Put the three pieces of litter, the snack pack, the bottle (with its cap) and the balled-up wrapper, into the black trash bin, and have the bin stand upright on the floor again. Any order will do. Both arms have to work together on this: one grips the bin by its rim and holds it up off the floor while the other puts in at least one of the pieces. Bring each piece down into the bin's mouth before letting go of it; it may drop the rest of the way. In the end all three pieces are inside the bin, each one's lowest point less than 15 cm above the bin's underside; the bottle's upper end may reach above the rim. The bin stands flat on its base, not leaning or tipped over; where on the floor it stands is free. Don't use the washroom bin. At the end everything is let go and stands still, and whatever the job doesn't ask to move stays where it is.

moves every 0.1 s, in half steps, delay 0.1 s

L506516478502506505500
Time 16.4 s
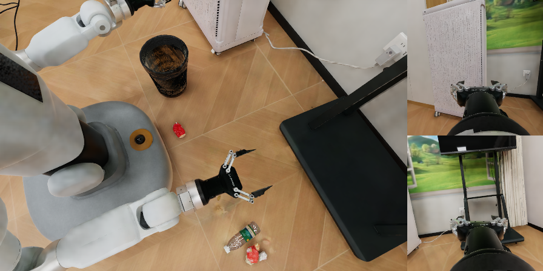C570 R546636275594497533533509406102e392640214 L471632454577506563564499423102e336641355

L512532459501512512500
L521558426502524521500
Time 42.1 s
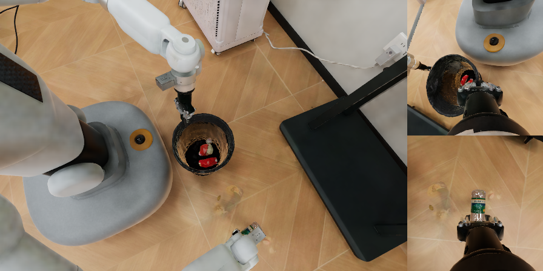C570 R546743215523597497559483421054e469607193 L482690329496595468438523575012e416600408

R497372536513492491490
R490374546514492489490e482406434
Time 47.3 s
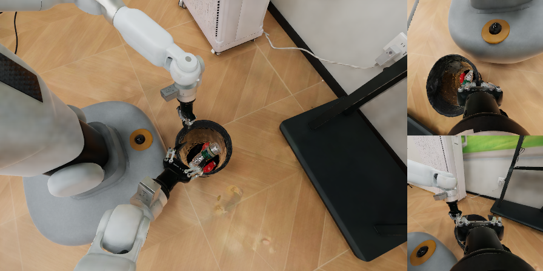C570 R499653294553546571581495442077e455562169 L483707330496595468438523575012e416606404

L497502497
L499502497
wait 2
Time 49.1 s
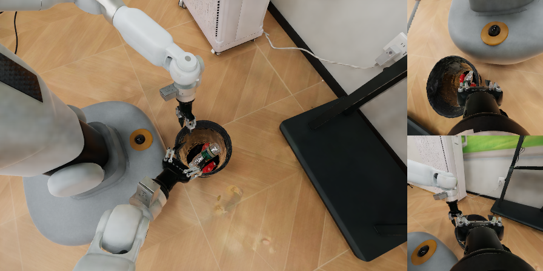C570 R498653294553546571581496442077e455562169 L481703331495594467439523576058e415604406

L516384532
L519384531
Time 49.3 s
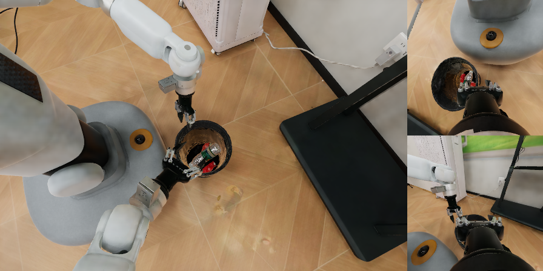C570 R498653294553546571581496442077e455562169 L482696333494594467438523575058e415601408

L515396525
L510426516
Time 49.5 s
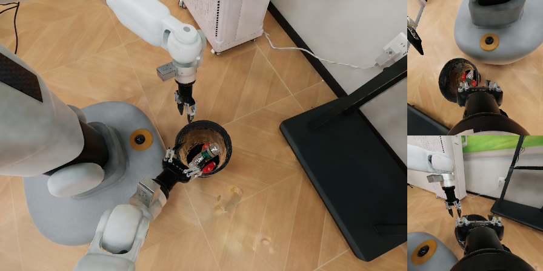C570 R498653294553546571581496442077e455562169 L483683336495594467439523575058e414595411

L510446511e509446518
L505472504e510458511
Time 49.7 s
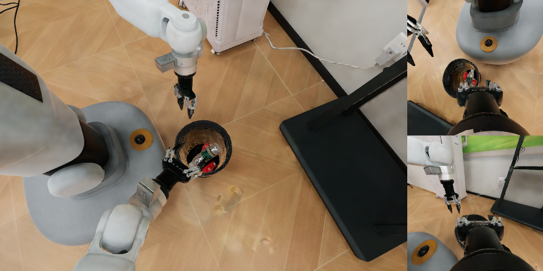C570 R498653294553546571581496442077e455562169 L483677336495594466439524575058e415591413

L504490511
hold
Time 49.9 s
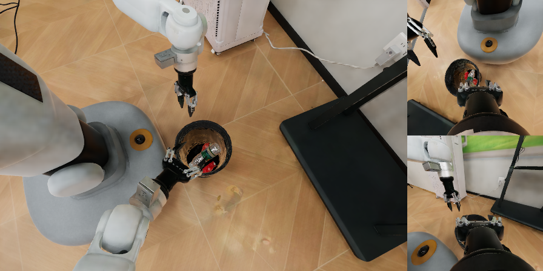C570 R498653294553546571581496442077e455562169 L484676337496594467439524576058e415589414

hold
hold
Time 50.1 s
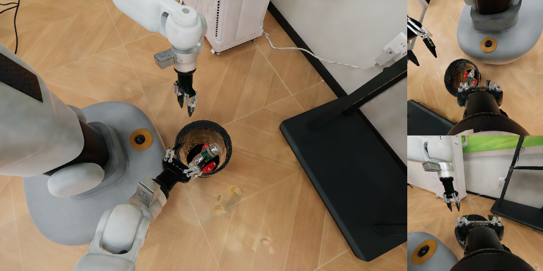C570 R498653294553546571581496442077e455562169 L484676337496594467439524576058e415589414

hold
hold
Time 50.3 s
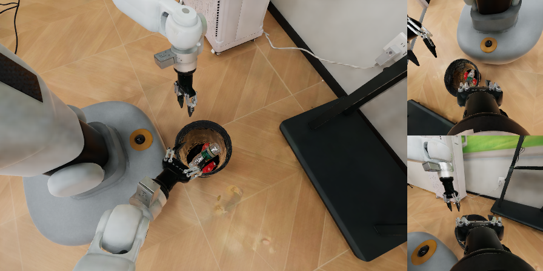C570 R498653294553546571581496442077e455562169 L484676338496594467439524575058e415589414

hold
hold
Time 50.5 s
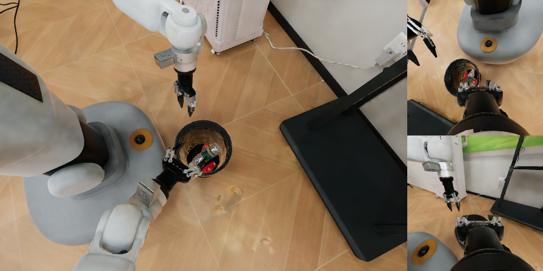C570 R498653294553546571581496442077e455562169 L484676338496594467439524575058e415588414

hold
hold
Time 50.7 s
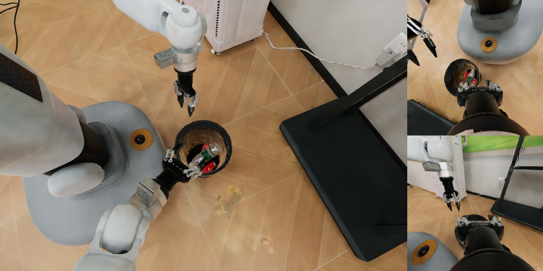C570 R498653294553546571581496442077e455562169 L484676338496594467439524575058e415588414

hold
hold
